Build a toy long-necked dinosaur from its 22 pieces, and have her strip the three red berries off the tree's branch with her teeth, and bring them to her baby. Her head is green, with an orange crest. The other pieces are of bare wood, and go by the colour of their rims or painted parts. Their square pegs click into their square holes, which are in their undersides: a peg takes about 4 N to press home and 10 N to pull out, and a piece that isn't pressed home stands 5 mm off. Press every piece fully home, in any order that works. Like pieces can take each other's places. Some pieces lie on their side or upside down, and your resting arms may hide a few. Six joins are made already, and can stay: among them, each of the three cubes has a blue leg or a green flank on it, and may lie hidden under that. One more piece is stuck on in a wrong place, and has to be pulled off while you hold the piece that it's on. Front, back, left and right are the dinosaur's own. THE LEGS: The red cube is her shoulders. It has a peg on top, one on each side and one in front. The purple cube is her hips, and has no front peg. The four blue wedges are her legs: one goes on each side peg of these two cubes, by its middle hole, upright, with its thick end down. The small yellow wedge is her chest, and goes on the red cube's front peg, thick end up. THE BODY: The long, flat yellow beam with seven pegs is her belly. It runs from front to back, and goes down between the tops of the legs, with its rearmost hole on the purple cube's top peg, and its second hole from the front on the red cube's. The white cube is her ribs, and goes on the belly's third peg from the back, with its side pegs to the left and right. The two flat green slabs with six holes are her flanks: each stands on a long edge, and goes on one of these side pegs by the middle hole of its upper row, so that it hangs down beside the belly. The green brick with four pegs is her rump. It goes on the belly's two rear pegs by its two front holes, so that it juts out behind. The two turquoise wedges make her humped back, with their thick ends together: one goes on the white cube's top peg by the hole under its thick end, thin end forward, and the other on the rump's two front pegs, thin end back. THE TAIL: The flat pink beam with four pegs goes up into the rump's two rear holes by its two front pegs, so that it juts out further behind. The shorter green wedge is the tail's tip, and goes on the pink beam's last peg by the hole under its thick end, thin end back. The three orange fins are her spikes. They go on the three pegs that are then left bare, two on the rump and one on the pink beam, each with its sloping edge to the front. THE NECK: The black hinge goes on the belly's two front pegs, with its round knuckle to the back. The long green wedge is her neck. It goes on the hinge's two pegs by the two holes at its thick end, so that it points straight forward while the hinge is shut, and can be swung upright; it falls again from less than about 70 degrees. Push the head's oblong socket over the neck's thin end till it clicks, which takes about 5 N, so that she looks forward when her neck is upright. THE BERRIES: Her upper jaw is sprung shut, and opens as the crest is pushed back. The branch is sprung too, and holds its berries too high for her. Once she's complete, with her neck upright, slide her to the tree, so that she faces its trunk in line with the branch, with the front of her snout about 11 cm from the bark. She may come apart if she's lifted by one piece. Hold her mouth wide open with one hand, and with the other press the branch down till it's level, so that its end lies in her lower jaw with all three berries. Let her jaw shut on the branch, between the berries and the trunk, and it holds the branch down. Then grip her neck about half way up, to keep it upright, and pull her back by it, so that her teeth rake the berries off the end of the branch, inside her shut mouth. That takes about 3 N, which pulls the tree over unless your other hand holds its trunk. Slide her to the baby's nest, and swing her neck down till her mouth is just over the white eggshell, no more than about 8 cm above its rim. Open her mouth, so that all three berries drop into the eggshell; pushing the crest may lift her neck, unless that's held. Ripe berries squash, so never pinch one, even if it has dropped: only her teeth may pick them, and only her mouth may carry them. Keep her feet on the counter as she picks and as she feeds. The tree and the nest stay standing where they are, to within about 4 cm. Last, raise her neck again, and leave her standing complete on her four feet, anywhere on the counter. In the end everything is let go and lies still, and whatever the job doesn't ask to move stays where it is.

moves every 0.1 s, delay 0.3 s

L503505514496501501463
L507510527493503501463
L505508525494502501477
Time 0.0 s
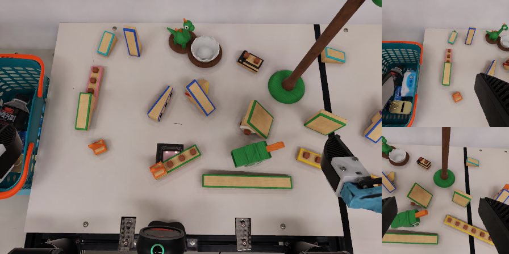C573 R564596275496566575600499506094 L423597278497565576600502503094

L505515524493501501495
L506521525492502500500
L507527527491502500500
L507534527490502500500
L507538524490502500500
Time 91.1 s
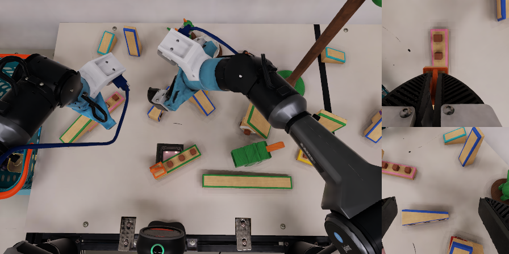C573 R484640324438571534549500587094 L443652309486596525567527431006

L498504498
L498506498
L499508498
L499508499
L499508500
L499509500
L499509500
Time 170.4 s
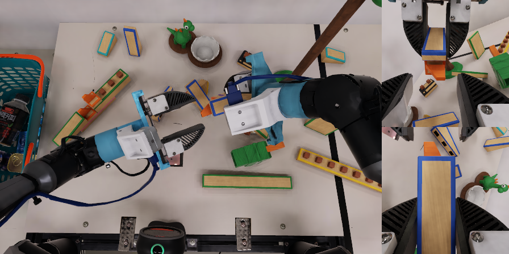C573 R520631304456584532467452581031 L506633298589510544533550420050

R498499496 L501497498
R498499497 L501497498
R498500497 L501498498
R498499497
R499499497
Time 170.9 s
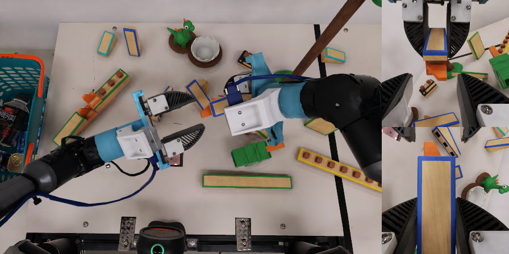C573 R520631304456584531466452581031 L506633298590510544534550420050

R499500497
R498499497
R498500497
R498500497
R498499497
R498499497 L508500504
R498500497 L515501507
R499500497 L518500510501500499500
R499499497 L516499512
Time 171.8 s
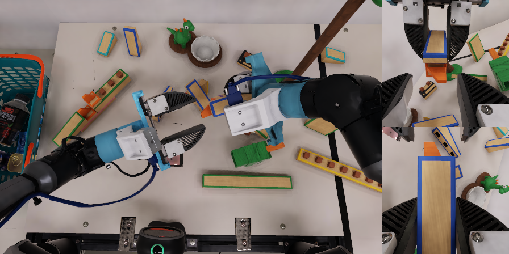C573 R520631304456584531466452581031 L507633298590509543534549420050

R498499497 L510499510
R498499497 L508499508
R498500497 L508499508
R498499497 L508500508
R498499497 L508500508
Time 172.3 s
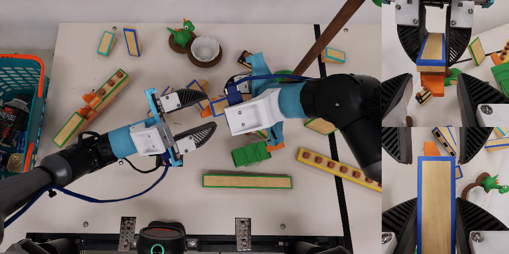C573 R520631304456584531466452581031 L512633300590507542534548419050

R498500497 L508500508
R499500497 L508500508
R499499497 L505499507
R498499497 L502499505
R498500497 L501499504502499501460
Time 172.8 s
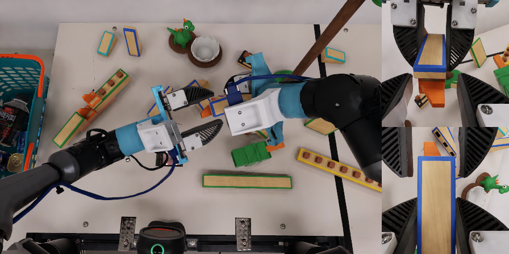C573 R520631304456584531466452581031 L516634301590507542534548419050

R498500497 L501499504502500501460
R499499497 L501499504502500501464
R498498498 L501500503501500501470
R498498498 L501500502501500501470
R498498498 L501500502501500501470
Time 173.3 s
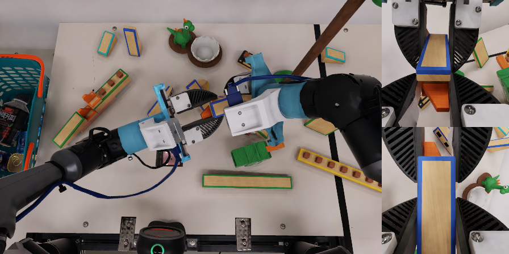C573 R520631304456585530466453581031 L516633302590507543535548420030

R498498498 L501499502
R498498498 L501500502
R498498498 L501500502
R498498498 L501499502
R499499498 L501499502
R499499498 L501500502
R499499498 L501500502
R499499498 L501500502
R499499498 L501500502
R499499498 L501500502
R499499498 L501500502
R499499499 L501500502
R499499499
R498499499
R498499499
R498500498
